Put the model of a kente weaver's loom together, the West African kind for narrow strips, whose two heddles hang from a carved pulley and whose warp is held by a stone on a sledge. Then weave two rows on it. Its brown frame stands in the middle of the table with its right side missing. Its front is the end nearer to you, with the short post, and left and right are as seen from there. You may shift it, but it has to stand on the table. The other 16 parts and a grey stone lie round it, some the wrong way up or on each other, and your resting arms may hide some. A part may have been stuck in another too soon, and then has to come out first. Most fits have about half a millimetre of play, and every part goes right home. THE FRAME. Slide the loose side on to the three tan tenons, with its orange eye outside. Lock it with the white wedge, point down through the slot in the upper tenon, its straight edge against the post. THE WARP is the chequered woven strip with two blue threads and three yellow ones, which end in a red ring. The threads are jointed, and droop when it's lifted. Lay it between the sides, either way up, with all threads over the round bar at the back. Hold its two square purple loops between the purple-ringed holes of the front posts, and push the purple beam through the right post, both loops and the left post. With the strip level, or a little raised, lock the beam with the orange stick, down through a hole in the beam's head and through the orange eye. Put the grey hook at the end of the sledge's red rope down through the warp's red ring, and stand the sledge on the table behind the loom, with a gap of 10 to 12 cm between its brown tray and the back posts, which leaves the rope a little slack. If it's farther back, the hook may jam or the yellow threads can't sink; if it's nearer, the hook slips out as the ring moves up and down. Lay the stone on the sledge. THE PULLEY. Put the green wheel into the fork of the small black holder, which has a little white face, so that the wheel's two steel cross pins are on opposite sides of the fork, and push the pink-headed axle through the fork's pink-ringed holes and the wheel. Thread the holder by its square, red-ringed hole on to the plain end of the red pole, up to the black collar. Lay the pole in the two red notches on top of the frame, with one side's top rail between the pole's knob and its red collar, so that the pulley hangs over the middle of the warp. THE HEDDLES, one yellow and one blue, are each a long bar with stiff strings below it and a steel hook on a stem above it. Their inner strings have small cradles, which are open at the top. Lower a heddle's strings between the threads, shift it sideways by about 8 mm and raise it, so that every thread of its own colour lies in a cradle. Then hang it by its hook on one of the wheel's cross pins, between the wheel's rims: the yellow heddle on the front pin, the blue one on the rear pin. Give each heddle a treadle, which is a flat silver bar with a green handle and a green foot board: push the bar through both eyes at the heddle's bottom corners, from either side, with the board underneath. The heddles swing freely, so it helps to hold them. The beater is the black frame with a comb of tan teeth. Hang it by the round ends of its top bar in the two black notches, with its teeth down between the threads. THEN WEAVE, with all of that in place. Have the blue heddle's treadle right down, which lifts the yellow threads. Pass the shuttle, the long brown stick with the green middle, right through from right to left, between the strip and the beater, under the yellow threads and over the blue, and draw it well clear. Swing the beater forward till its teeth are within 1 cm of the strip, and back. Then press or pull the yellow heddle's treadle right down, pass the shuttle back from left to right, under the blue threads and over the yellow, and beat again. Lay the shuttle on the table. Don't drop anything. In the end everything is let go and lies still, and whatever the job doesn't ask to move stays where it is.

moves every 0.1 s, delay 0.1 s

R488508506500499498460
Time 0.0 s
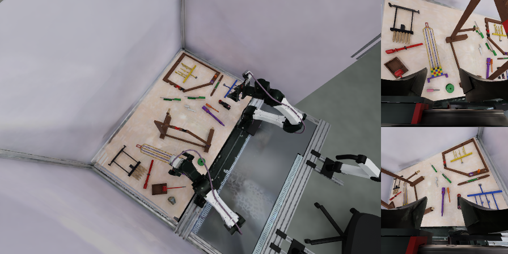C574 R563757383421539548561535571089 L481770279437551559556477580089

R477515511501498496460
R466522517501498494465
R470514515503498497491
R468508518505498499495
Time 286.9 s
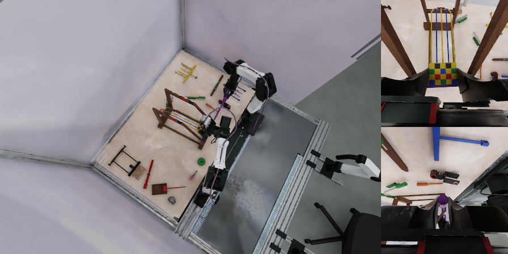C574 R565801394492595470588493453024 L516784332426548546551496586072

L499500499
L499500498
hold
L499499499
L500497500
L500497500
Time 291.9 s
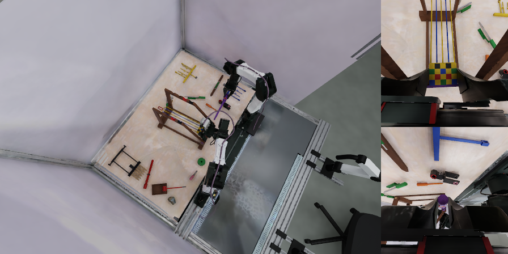C574 R565801394492595470588493453024 L517796332428551546552496585072

L497504500
L498504500
L498504500
L498503500
L498503500
L498504500
L498504500
L498503500
L498503500
L498503500
L498504500
L498503500
L498503500
L498503500
L498503500
L498503500
L498503500
L498503500
L499502500
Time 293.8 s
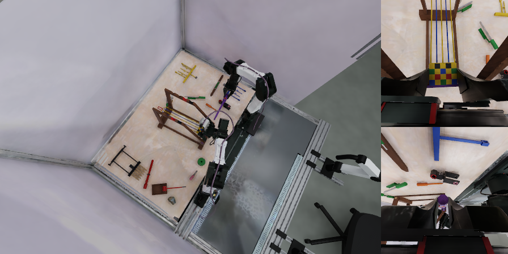C574 R565801394492595470588493453024 L516796332428552546551496586072

hold
hold
hold
L499501500
L499502500
L499502500
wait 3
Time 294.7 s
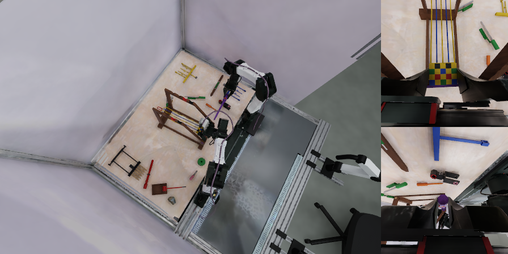C574 R565801394492595470588493453024 L516797332428552545551495586072

hold
R499500498500500501490
R498500496501500502490
R497500495501500503490
R497500493502500504490
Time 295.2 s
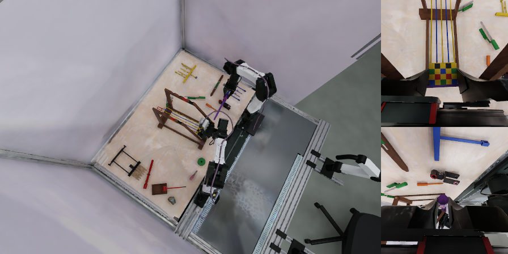C574 R565801394491595471588494453024 L516797332428552546551495586072

R497500491501500504490
R496501491501500504490
R495501492500501504490
R495502492500501504490
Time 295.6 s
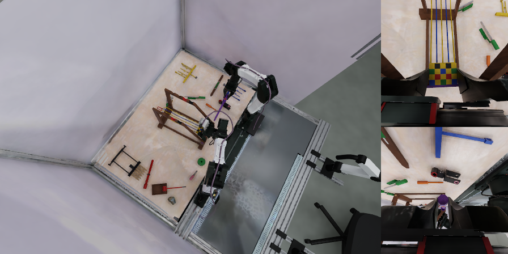C574 R565800392489596473589498454024 L516797332428552546551495586072

R495502492500501504490
R495502492501501504490
R495501492501501504490
R495501492501501504490
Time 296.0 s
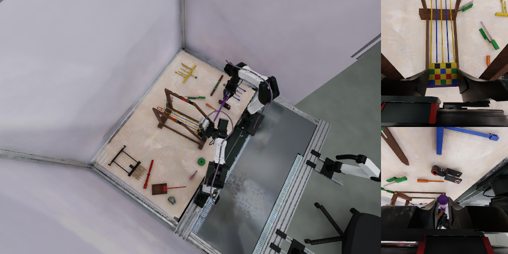C574 R564800390485596475589502454024 L516797332428552546551495586072

R496502494500501503490
R496502496
R497503497
R498503497
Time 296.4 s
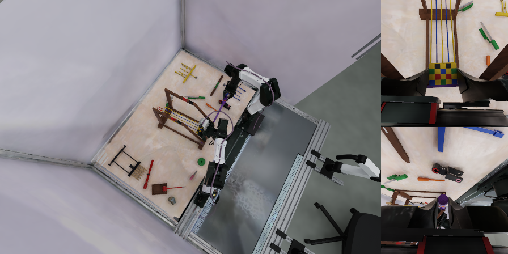C574 R563800389483596476589504454024 L516797332428552546551495586072

R498503497
R498503497
R498503497
R498503497
R499503497
R499503497
R499502497
R499502497
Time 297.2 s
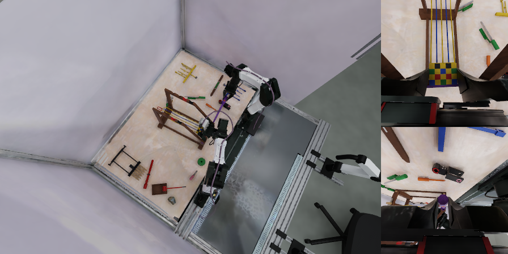C574 R563800389483596476589505454024 L516797332428552546551495586072

R499502498
R499502498
R499502498
R499502498
R499502498
R499501498
R500501498
R500501498
R500501498
R500501498
R500501498
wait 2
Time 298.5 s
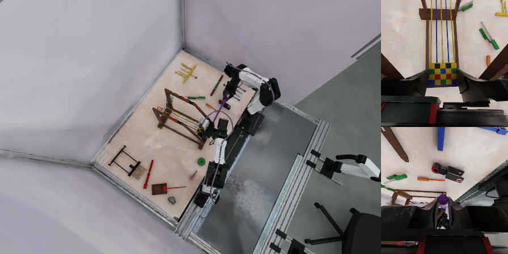C574 R563800389483595475588504454024 L516797332428552546551495586072

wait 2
R499500500499501499490
R499501499498501497490
R499501498497501496490
R499501498497500495490
R500501499497500495490
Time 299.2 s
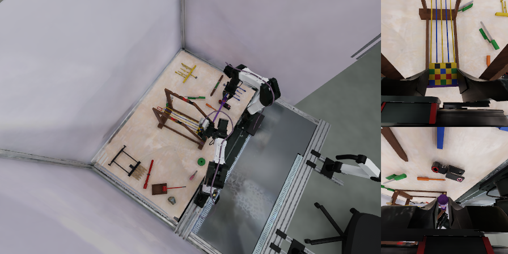C574 R562801388483595475588504453024 L516797332428552546551495586072

R501501501497500495490
R501500502498501496490
R501499504499500497490
R501498504
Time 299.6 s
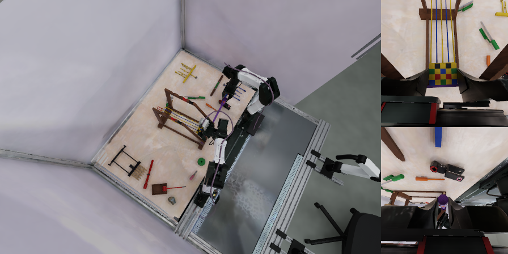C574 R562801387484595473588501453024 L516797332428552546551495586072

R501499504
R502499503
R502499503
R502499503
R502499503
R502499503
R502499503
R502500503
R502500502
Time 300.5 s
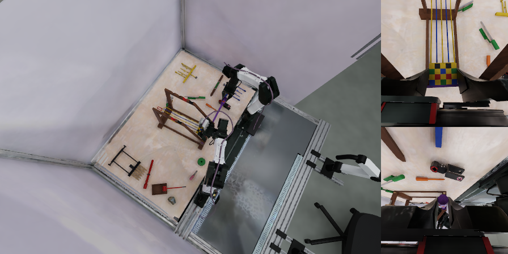C574 R561801388485595472588500453024 L516797332428552546551495586072

R502500501
hold
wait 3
R501501501
R502501500
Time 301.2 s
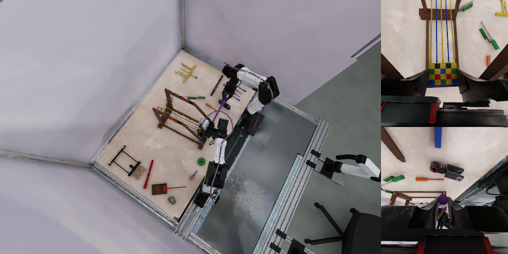C574 R562801388486595472588499453024 L516797332428552546551495586072

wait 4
R501501498
R500501497
R499501496
R499501495
R499501495
R499501495
R500501496
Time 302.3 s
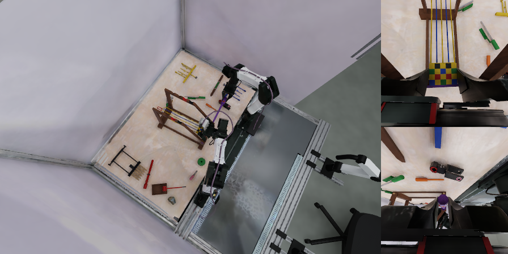C574 R562801388487595472588499453024 L516797332428552546551495586072

R500501496
R500501496
R500501496
R500501496
R501501497
R501501497
R500501497
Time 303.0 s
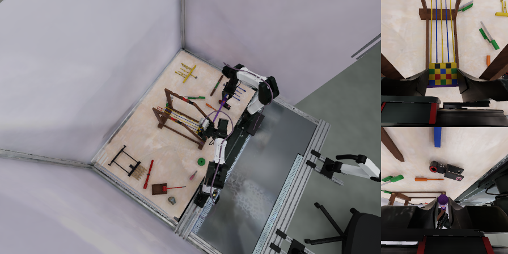C574 R562801387487595472589498454024 L516797332428552546551495586072

hold
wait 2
R499500498
R498500497
R497500497
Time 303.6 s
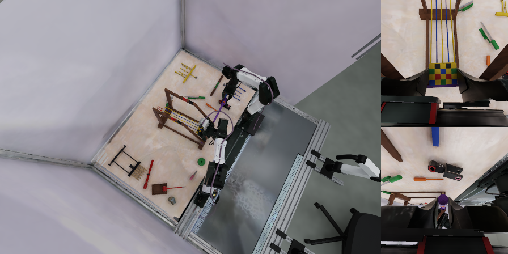C574 R562801386487595472588498453024 L516797332428552546551495586072

R497500498
R497500499
R498500500
R498500501
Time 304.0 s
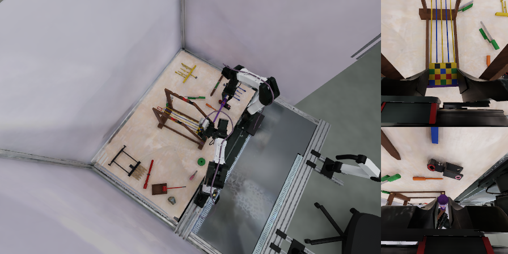C574 R562801385488595472589498454024 L516797332428552546551495586072

R498500501
R498500501
R498500501
R498500501
R498500501
R498500501
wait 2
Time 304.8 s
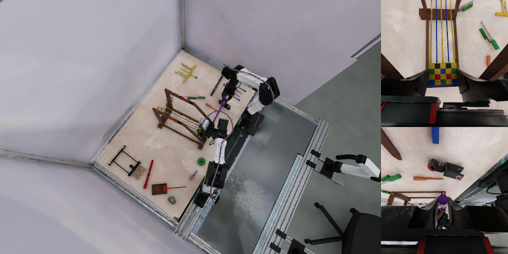C574 R561801385487595472588498453024 L516797332428552546551495586072

R498500500
hold
hold
hold
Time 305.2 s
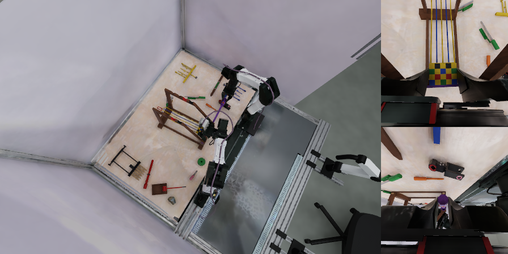C574 R561801386487595473588499453024 L516797332428552546551495586072

hold
R499499500
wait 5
R499499498
R498499497
R498499497
R499499498
hold
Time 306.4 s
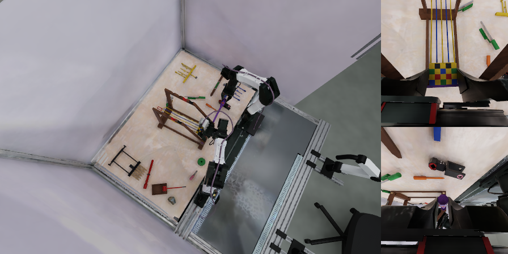C574 R560801385487595472589499454024 L516797332428552546551495586072

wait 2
R500500498
R499500497
R499500497
R500500497
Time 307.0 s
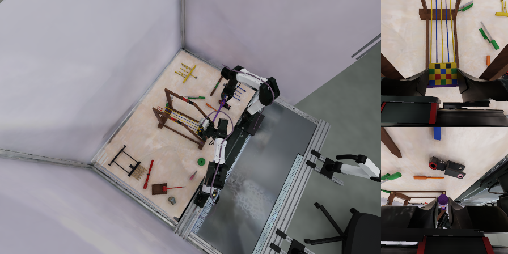C574 R560801384487595472588499453024 L516797332428552546551495586072

R500501498
hold
R501501499
R501501499
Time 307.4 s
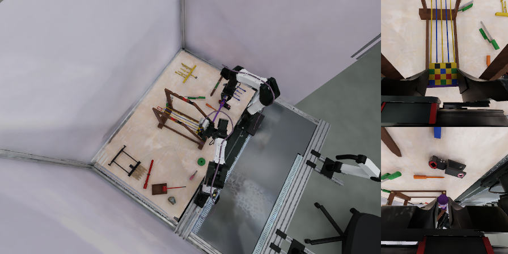C574 R560801384487595472588499453024 L516797332428552546551495586072

hold
R501501499
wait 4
R500501498
R499501497
R498501497
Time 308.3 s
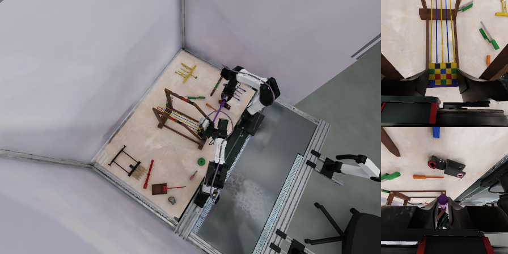C574 R560801384487595472588498453024 L516797332428552546551495586072

R498500499
R498500501
hold
hold
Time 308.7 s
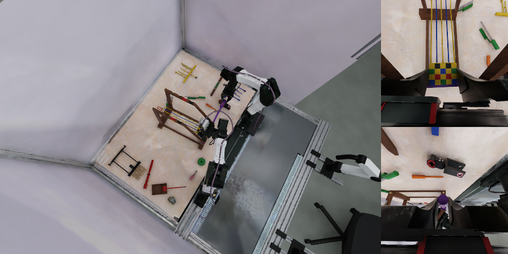C574 R560801383487595472588498453024 L516797332428552546551495586072

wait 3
R497500498
R496500495
R496500494
R497500493
R497500493
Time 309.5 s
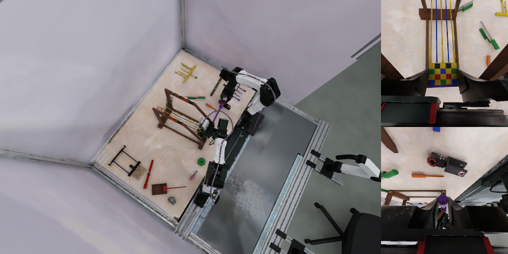C574 R559801382487595472589499454024 L516797332428552546551495586072

R497500494
R498500496
hold
hold
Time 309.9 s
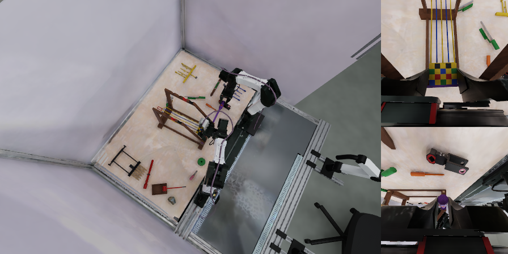C574 R558801380487595472589499454024 L516797332428552546551495586072

hold
hold
R499500498
R498500496
R498500497
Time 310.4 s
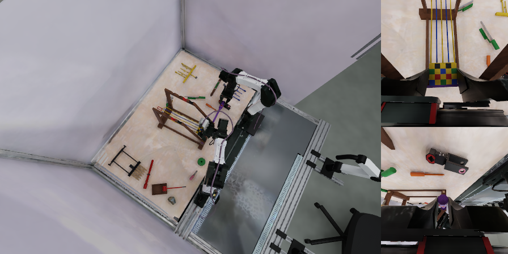C574 R558801380487595472588499453024 L516797332428552546551495586072

R499500498
hold
hold
hold
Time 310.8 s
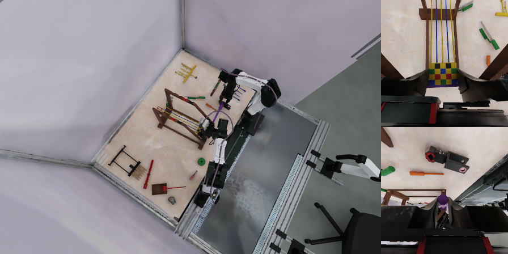C574 R557801379487595472588499453024 L516797332428552546551495586072

R499500497
R497500495
R497500495
R498500498
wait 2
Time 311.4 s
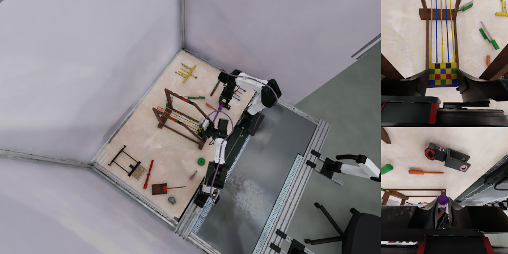C574 R557801378487595472589499454024 L516797332428552546551495586072

hold
R499500497
R497500495
R497500495
R498500497
hold
